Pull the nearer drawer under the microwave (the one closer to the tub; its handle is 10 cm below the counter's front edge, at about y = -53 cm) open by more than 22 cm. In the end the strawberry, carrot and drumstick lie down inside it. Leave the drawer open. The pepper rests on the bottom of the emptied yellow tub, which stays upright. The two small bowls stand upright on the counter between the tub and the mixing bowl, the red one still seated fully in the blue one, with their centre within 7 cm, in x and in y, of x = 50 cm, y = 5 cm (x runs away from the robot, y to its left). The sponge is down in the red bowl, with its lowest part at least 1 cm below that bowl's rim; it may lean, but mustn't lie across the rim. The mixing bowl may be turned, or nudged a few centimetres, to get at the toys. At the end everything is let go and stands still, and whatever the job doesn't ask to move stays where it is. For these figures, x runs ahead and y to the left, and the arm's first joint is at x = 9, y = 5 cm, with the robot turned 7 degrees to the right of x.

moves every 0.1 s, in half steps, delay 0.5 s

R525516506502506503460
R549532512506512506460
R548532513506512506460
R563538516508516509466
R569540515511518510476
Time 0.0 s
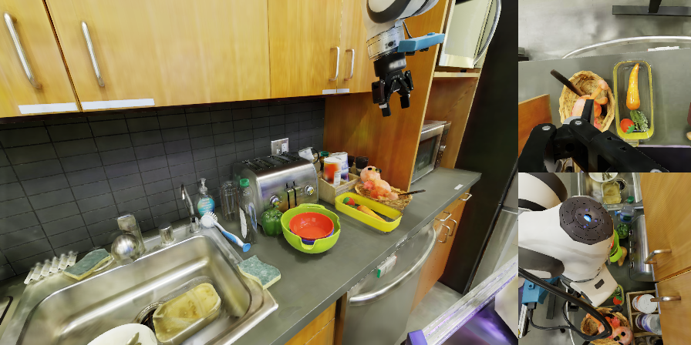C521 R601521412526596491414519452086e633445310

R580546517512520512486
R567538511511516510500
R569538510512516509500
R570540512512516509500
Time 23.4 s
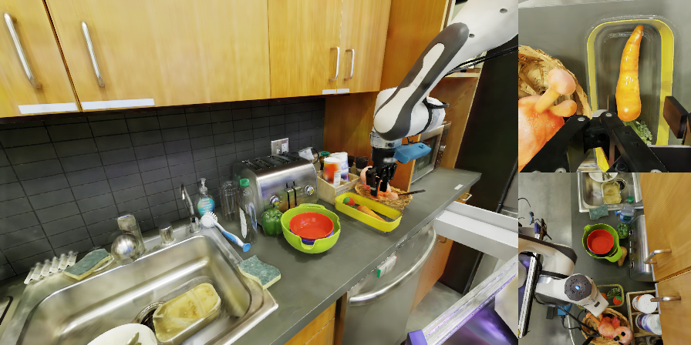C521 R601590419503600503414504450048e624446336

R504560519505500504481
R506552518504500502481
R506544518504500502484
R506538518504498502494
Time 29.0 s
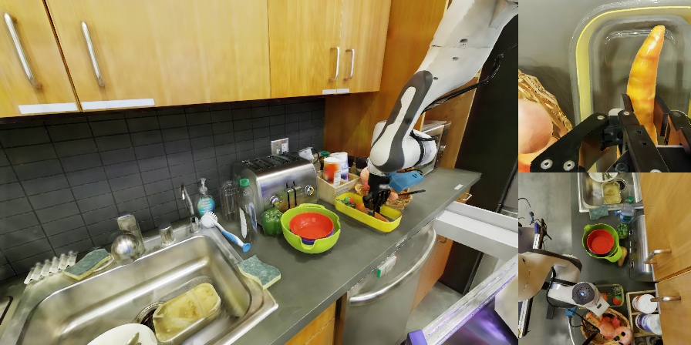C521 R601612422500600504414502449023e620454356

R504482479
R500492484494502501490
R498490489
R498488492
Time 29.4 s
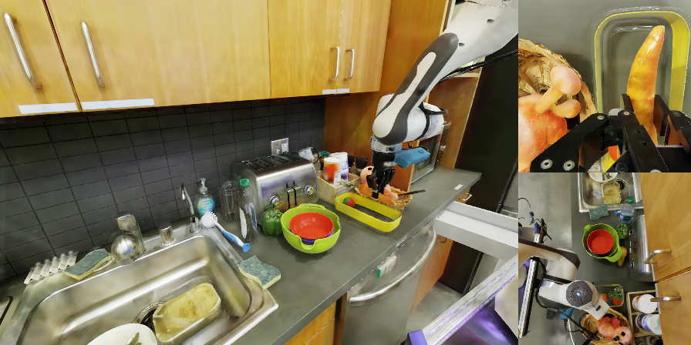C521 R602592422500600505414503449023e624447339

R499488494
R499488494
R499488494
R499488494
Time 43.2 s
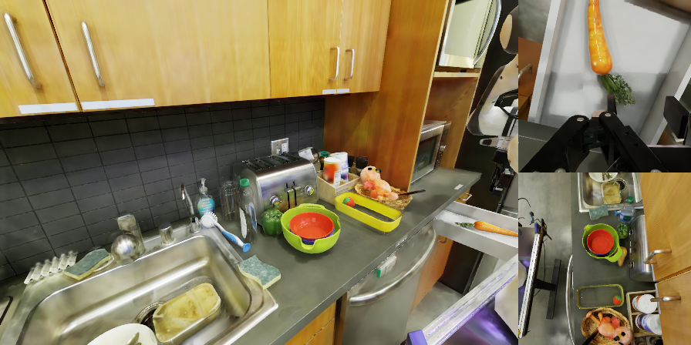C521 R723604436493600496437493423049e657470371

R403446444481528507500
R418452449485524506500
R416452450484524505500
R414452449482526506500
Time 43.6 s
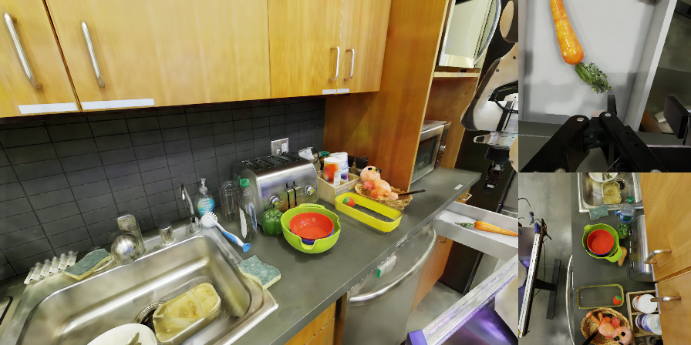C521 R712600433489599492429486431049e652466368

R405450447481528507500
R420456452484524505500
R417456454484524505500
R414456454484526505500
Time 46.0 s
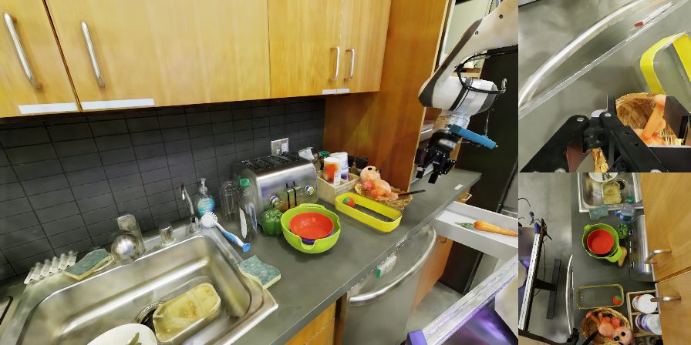C521 R642581424460589478409459501049e635450348

R398488489484530508500
R416490487487526505500
R415492490487526505500
R413494491487530505500
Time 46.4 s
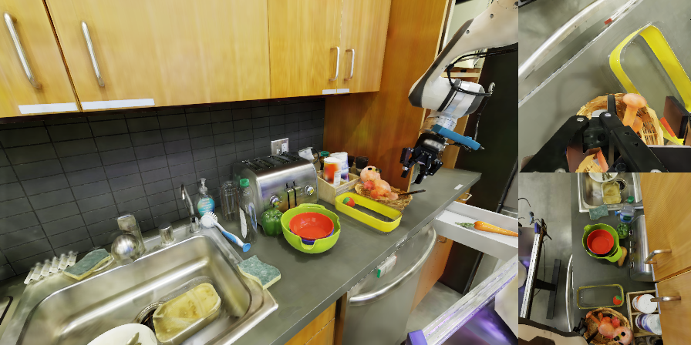C521 R629581425455586478411457513049e634450348

R405496494485532506500
R421498493489526504500
R419498493486526504500
R415500495486528504500
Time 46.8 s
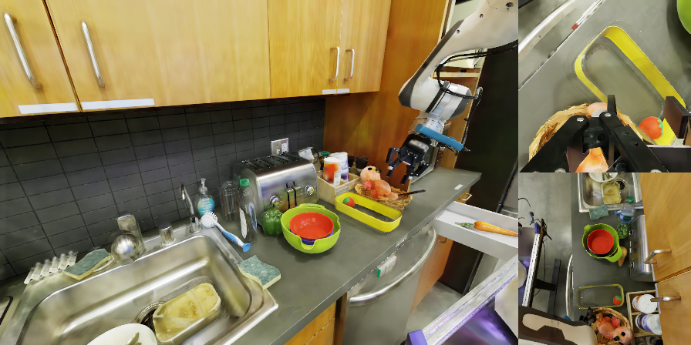C521 R616580425449583478415455526049e632450348

R406502498484532505500
R422504495486526504500
R422508495486526504500
R419512497484528505500
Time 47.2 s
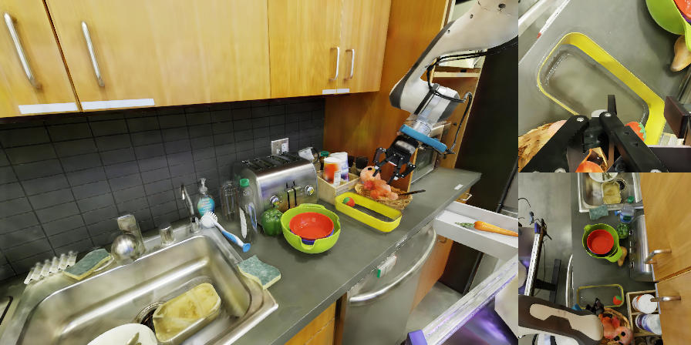C521 R603580426444580480420453538049e630450348

R408516499482532506500
R425516496483526503500
R425526496483528503500
R424534497481530504500
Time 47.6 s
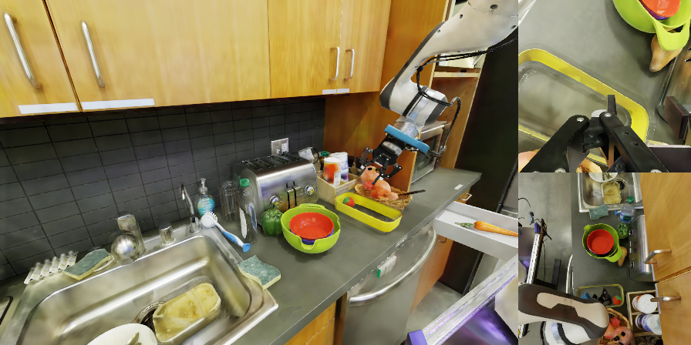C521 R591579428439577483427453549049e627450349

R420538499481532504500
R434536495483528503500
R448542494485524502500
R459542494486522504500
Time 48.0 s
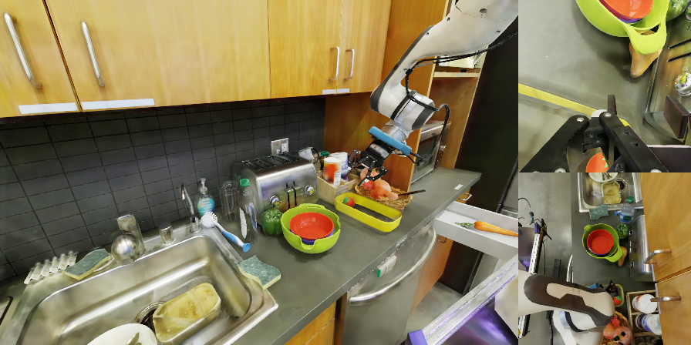C521 R579581429435575486435454560049e625451350

R469542495488520503500
R474540495488518503500
R477534497489514502500
R478528499491512501500
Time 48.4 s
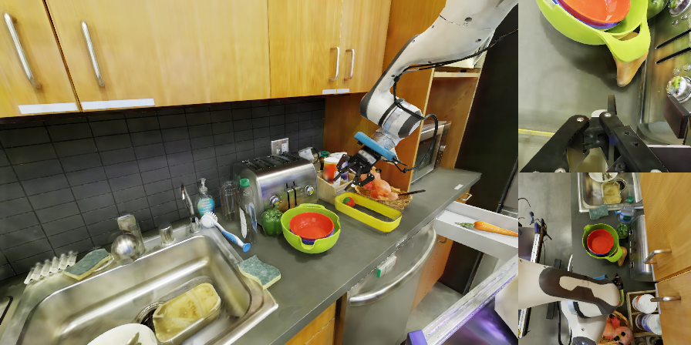C521 R568585429431572490444456570049e622453354

R479522501494510501500
R480520502496510500500
R482520501496510500500
R481520500496508500500
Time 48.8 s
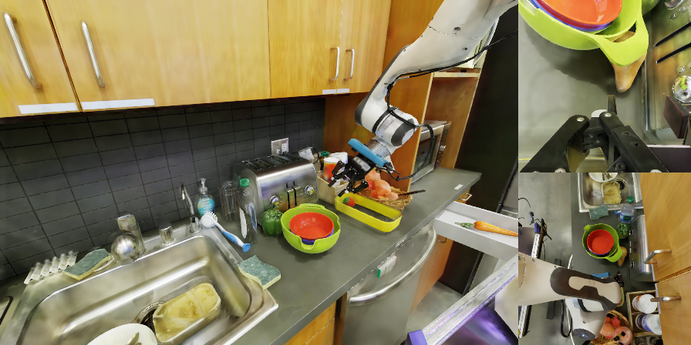C521 R564591429429570493451459577049e620455357

R486516499496506500500
R488512500
R491508501
R494506501
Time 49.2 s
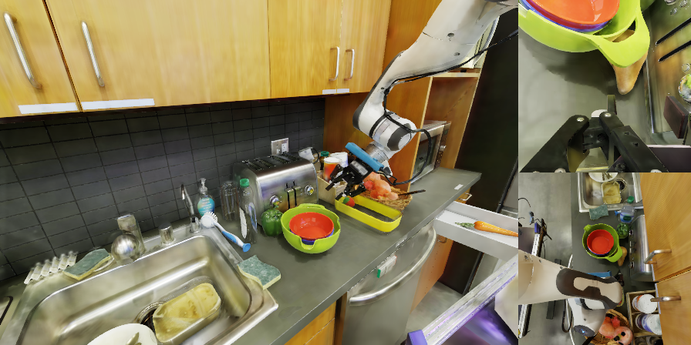C521 R562594429428569494455460580049e619456359

R494504501
R496504500
R497504499
hold
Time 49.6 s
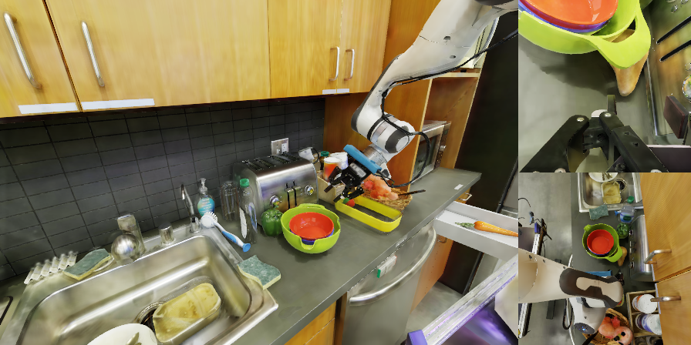C521 R560595428428569495457461581049e618457361

hold
hold
R487518501501508497500
R474534499502514496500
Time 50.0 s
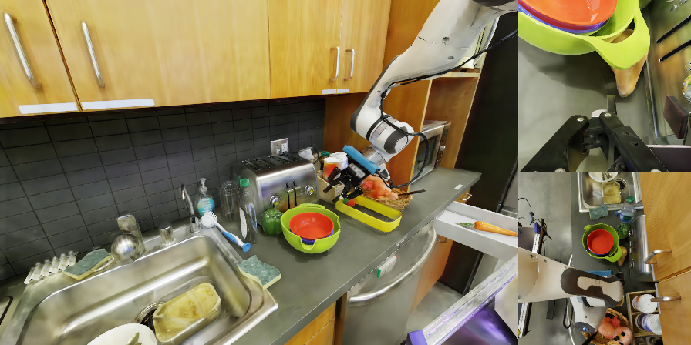C521 R560596429428569495457461582049e617457361

R457554495501514495500
R445568491501512495500
R461554493502506496500
R461552500
R465544507
R467538511
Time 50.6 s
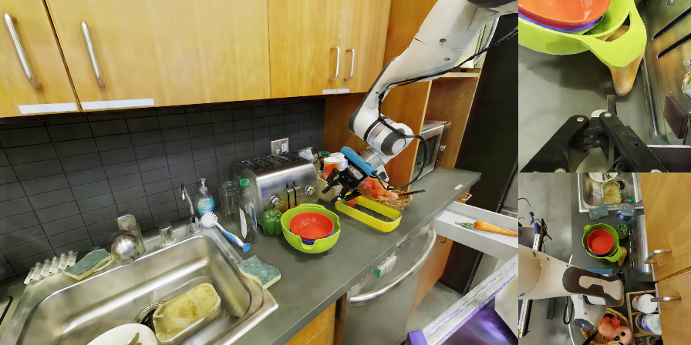C521 R557598429428570499462461584049e616458362

R468536510
R472532507
R476528507
R479522508
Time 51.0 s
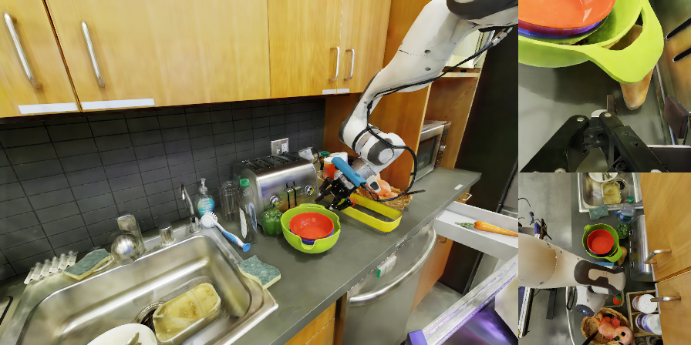C521 R550606427430571502464463586049e611462366

R482518506
R482516506
R484516505
R484516505
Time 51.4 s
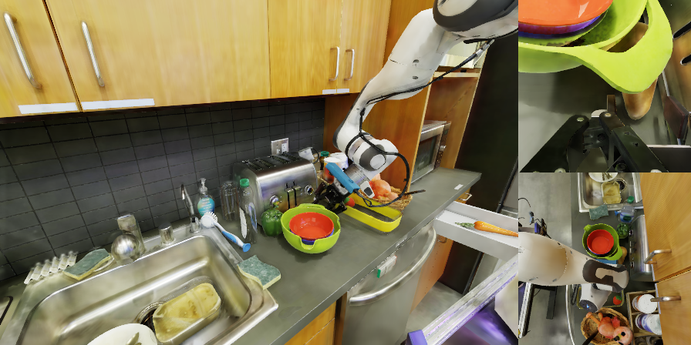C521 R546611428430571502465463586049e609466369

R489512504
R493508504
R497504502
hold
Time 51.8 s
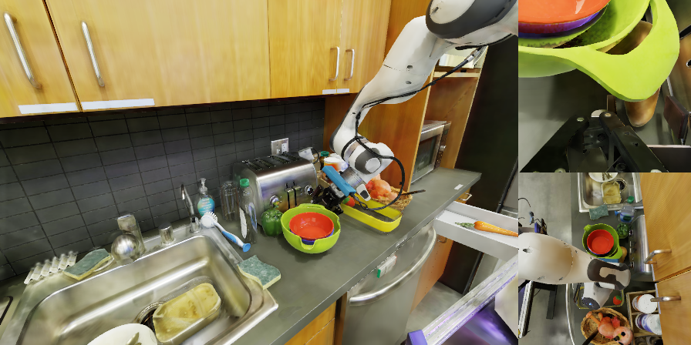C521 R543614428430571502465463586049e607468371

hold
hold
hold
R498500501500500500460
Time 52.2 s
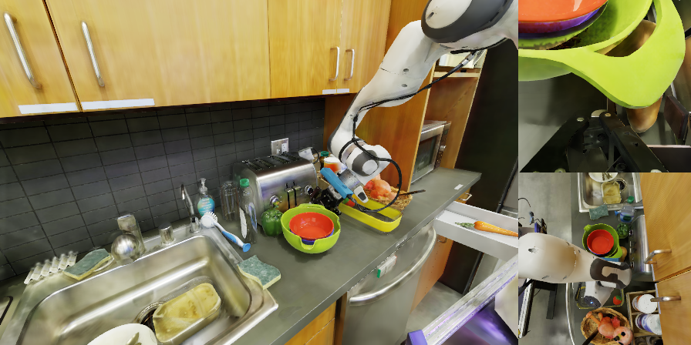C521 R542616428430571502465462586049e606470373

R501500502500500500460
R501500502500500500460
R501500502500500500462
R500500500500500500463
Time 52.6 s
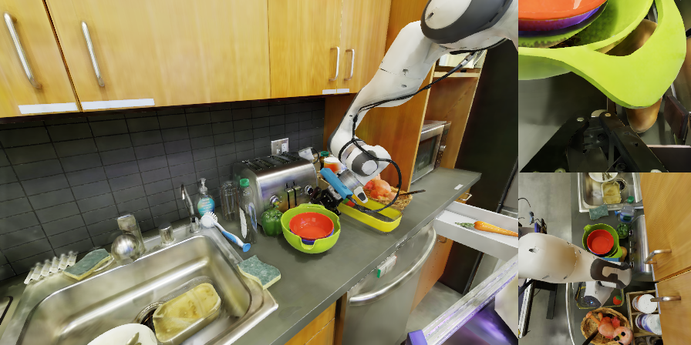C521 R542616429430571503464462585049e606470373

R500500500500500500463
R500500500500500500463
hold
hold
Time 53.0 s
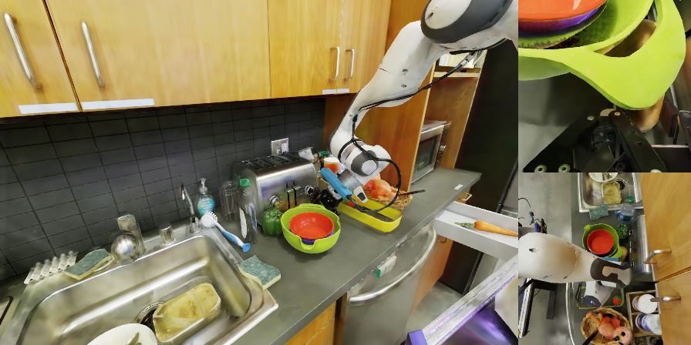C521 R542616429430571503464461585036e606470373

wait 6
R513496511500504500490
R524492521500508500490
R543486533501516497490
R556480539502522496490
R565470535503526493490
R573460529504528491490
R574446514503528486490
R573432505505530485490
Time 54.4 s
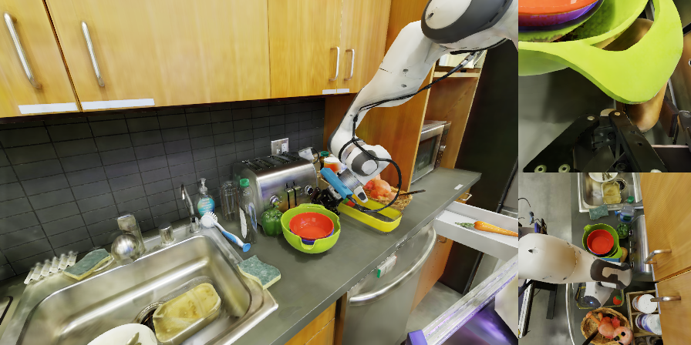C521 R543616430430571504466461586036e606470373

R570418496505530485490
R566410486502530485490
R558404477501528483490
R553398471500526484490
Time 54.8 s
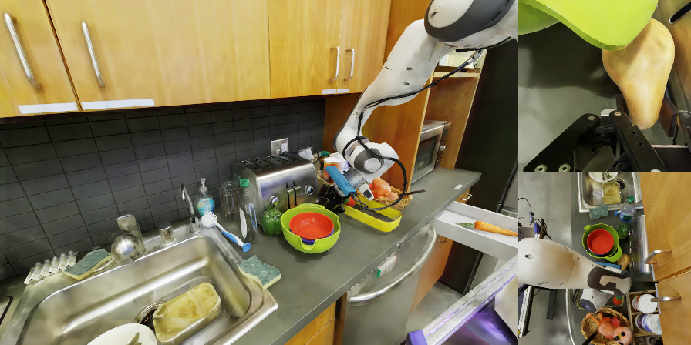C521 R552615436435574514475462589035e609468372

R548390467500526484490
R546386463500526484490
R545380462500524481490
R541376459500524481490
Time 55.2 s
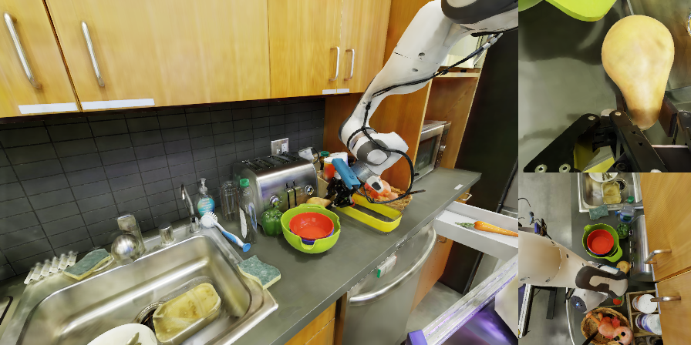C521 R562608439445580525484461591035e611462365

R527404463500516488490
R514436466501510497490
R509466469
R512486477
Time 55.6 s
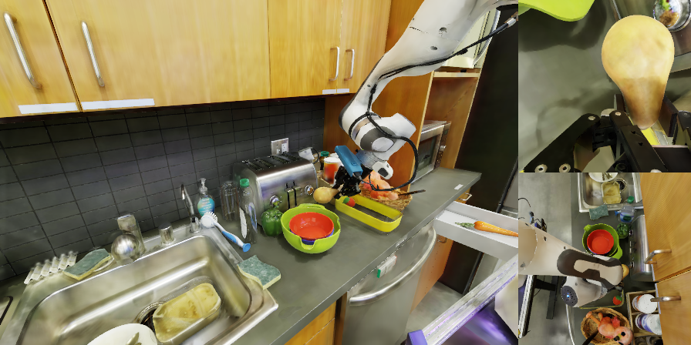C521 R569596438457585532492461592035e613455354

R509492483
R505490485
R503488489
R503488489
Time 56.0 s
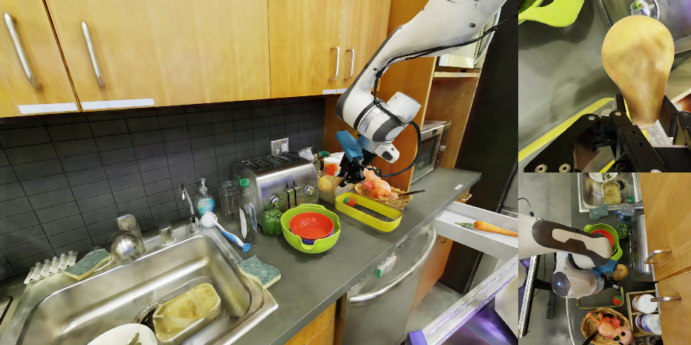C521 R572584436466587536496460592035e615449342

R503488489
R503488489
R503488489
R503488489
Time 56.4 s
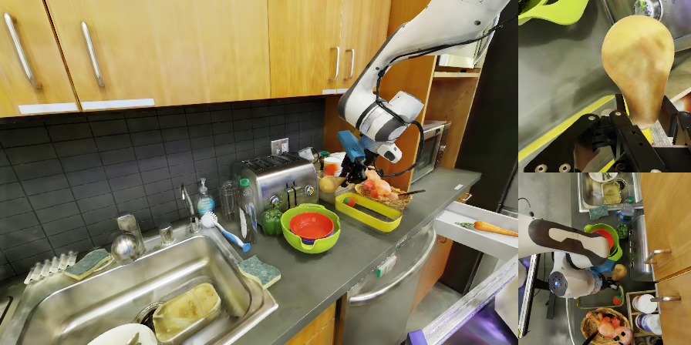C521 R573584434466587536496460592035e616449341

R503488489
R502488492
R499492494
R498496497
R496498498
R496500498
R496500498
